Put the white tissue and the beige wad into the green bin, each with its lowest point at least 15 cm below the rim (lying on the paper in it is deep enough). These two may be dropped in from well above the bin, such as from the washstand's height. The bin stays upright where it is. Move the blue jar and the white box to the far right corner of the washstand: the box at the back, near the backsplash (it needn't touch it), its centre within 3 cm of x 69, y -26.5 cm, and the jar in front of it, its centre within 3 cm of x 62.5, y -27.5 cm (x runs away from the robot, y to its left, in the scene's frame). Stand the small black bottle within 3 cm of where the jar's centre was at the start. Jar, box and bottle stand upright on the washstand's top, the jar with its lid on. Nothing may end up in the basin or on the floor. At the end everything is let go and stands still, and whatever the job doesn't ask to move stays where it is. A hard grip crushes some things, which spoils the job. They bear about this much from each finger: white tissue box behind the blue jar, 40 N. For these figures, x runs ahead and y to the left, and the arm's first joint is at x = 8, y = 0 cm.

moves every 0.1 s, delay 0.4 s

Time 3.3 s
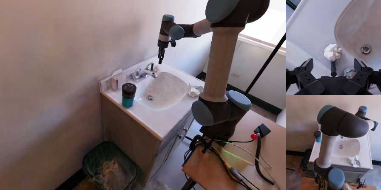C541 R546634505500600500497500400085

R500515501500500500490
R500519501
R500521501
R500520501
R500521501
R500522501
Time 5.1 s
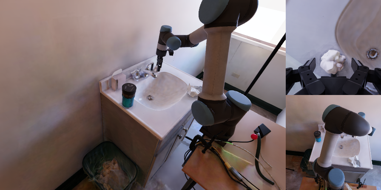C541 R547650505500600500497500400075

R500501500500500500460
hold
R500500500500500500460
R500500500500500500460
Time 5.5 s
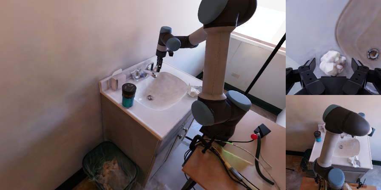C541 R547651505500600500497500400075

R500497499500500500460
R500497499500500500460
R500497499500500500460
R500497499
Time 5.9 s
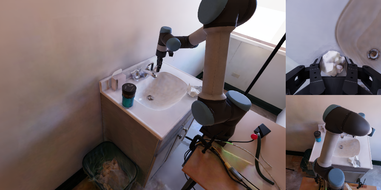C541 R547651505500600500497500400045

R500497499
R500497499
R500497499
R500487499
R500478499
R500461493
R500447488
R500437481
R500431475
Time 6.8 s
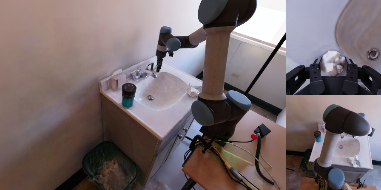C541 R547651505500600499497499400045

R500428471
R500428467
R501428465
R501429463
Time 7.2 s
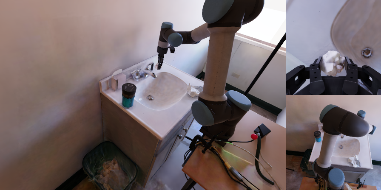C541 R547640501500600499497499400045

R500445471
R500460480
R499474488
R499483495
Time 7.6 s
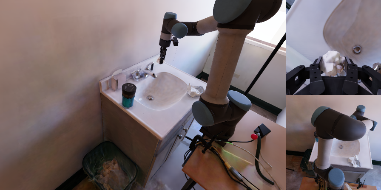C541 R548626494500600499497499400045

R498488498
R498491500
R498492500
R498494501
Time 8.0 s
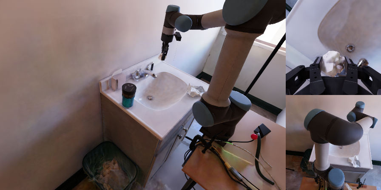C541 R548617489500600499497499400045

R499497501
hold
hold
hold
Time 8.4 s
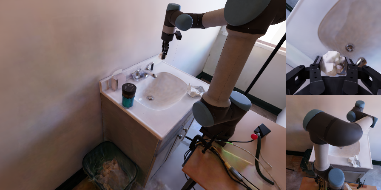C541 R548615488500600499497499400045

R500502500
R500502500
R501502500
R501502500
R501502500
R501502499
R501502499
R501502499
hold
R495502497500499499490
R479503490500496499490
R455505478500491500490
R427507461500485500490
R399510441500479500490
R414508448500482500490
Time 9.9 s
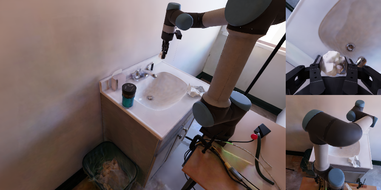C541 R547614488500600500498500400045

R399510429500478500490
R388513407500474500490
R408511421500479500490
R397513397500475500490
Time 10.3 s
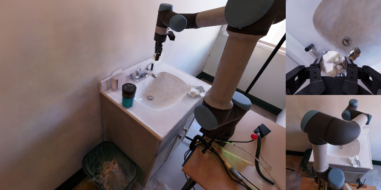C541 R530616478500600500510500401045

R425510420500481500490
R415513394500477500490
R437510417500483500490
R428513389500478500490
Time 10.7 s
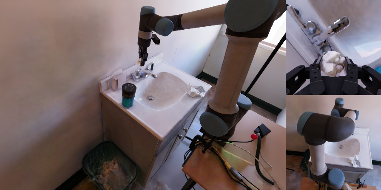C541 R509618462500600500527500404045

R446510413500483500490
R441513386500479500490
R456510411500484500490
R454513388500481500490
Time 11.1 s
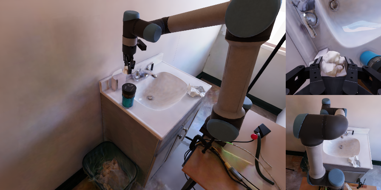C541 R490621439500600500543500410045

R456514374500479500490
R466512396500483500490
R471512392500483500490
R478511403500485500490
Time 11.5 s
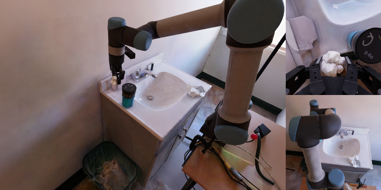C541 R476624413500600500558500418045

R484509420500487500490
R489507443500491500490
R493504464500494501490
R495503480
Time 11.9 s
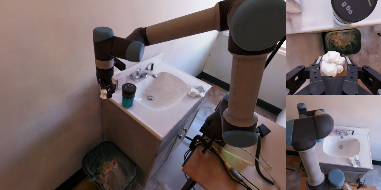C541 R469627390501600500568500427045

R496501490
R497501494
R498501497
R499501498
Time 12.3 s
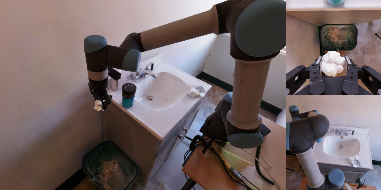C541 R466628374500600500574500433045

R499501499
hold
hold
hold
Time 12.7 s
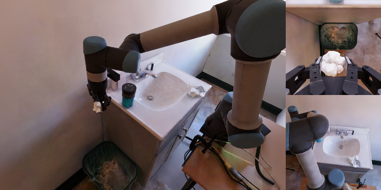C541 R466629372500600500575500434045

hold
R500499500500500500540
R500499500500500500540
R500500500500500500540
R500500500500500499540
R500500500500500499535
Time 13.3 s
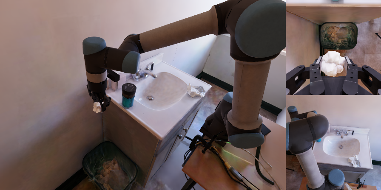C541 R466629372500600500575500434045

R500500500500500499519
hold
hold
hold
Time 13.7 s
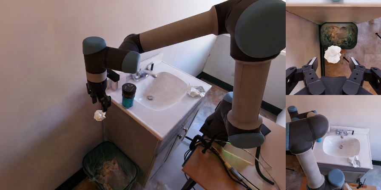C541 R466629372500600500575500434073

hold
hold
hold
hold
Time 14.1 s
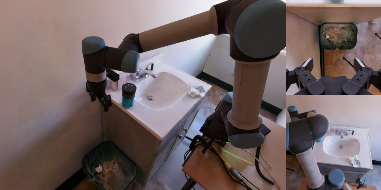C541 R465629372500600500575499434085

hold
hold
hold
hold
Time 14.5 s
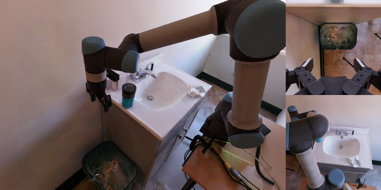C541 R466629372501600500575499434085

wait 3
R509496513
R529486542
R558474577
R586465602
R576469587
R584471582
R572477563
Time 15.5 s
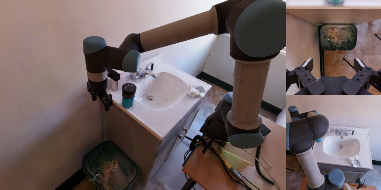C541 R468628376501600500575499434085

R554483544
R536488527
R521492515
R511494507
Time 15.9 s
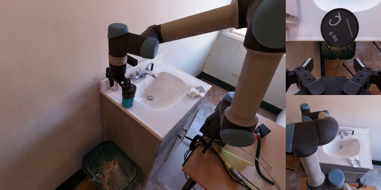C541 R486622397501600500575499434085

R506495504
R504495502
R503496501
R502497500
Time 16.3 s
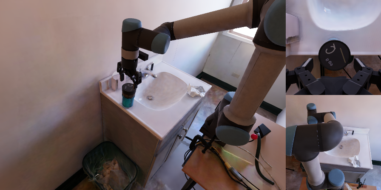C541 R496620405501600500575499434085

R500498500
hold
hold
hold
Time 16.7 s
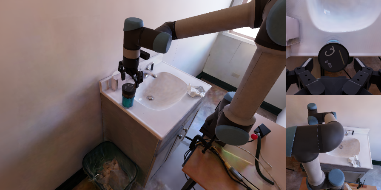C541 R497619406501600500575499434085

hold
R499506500
R499512500
R499518500
R500523500
R500527499
R501529499
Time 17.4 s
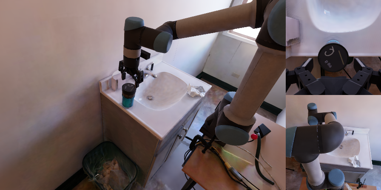C541 R497618406500600500575500434085

R501530499
R501529499
R501526499
R501524499
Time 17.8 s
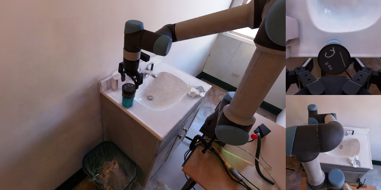C541 R497622406500600500575500434085

R501520499
R501517499
R501513499
R502511499
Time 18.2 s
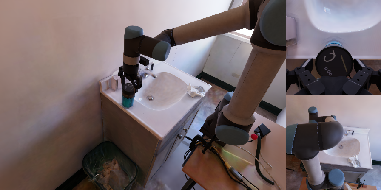C541 R497628407500600500575501434085

R502509499500500499460
R502508499500500499460
R501507499500500499460
R501506499
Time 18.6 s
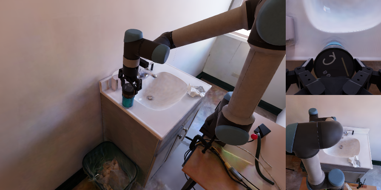C541 R497630407500600500575501434085

R501506499499500499460
R501505499499500499460
R501505499499500499460
R501504499
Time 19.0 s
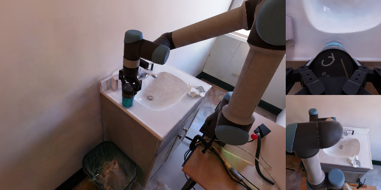C541 R497630407500600501575501434072

R501504499
R501504499
R501504499
R501494499
R501485499
R508470510
R515456521
R522446533
R528441542
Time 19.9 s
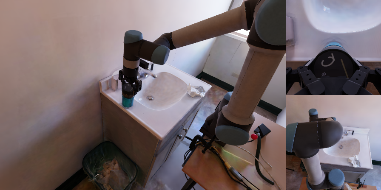C541 R497631407500600501575500434072

R531440548
R533439551
R535440553
R535440554
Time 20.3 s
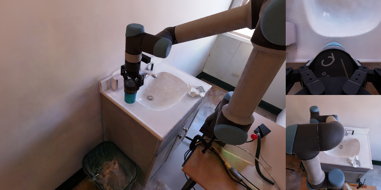C541 R500623410502600500575498434072

R536440555
R536440555
R537441555
R537441555
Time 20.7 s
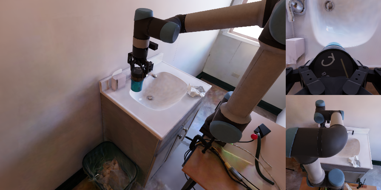C541 R509609424502600499575498434072

R529453542
R520466529
R512477517
R506485509
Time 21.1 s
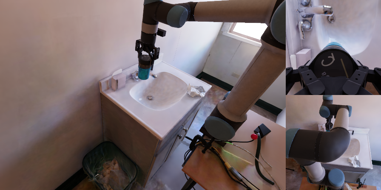C541 R516598435502600499575498434072

R503489504
R501491502
R501493501
R500495500
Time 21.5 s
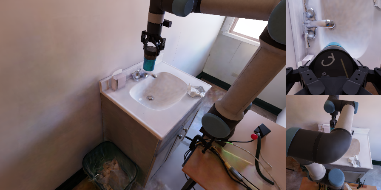C541 R522591443502600499575498434072

R500497500
hold
hold
hold
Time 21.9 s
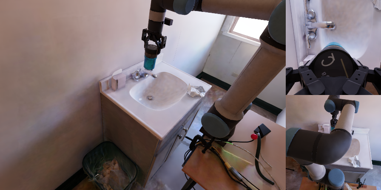C541 R522589444501600500575499434072

R499502500
R499502500
hold
hold
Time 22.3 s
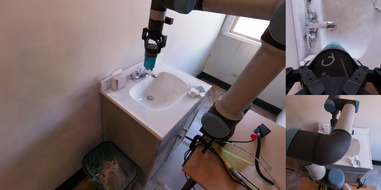C541 R522588444500600500575500434072

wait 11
R502502506500503500490
R505507522500511500490
R512516546500522500490
R522527575500535500490
R535538602500548500490
R551548624500559500490
R545539601500548500490
R559545608501553500490
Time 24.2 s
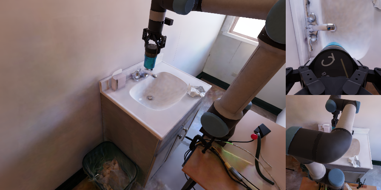C541 R523590449501600500570499428072

R573550611501557500490
R561541588501546500490
R574546592500550500490
R583548589500551500490
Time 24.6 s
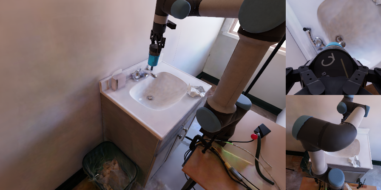C541 R532600474501600499535499406072

R568538569500540500490
R572539566500540500490
R567535556500536500490
R557529545500529500490
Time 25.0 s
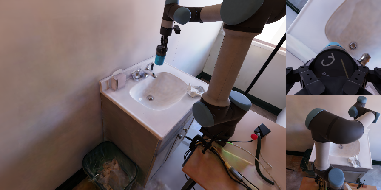C541 R547610497500600500494500400072

R541520531501521500490
R526512519501513500490
R515506510501507500490
R508503505500504500490
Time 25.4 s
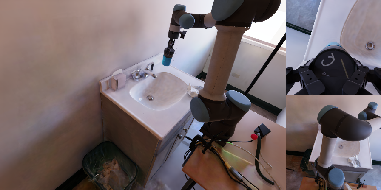C541 R564620513500600499461500408072

R505502502
R503502501
hold
hold
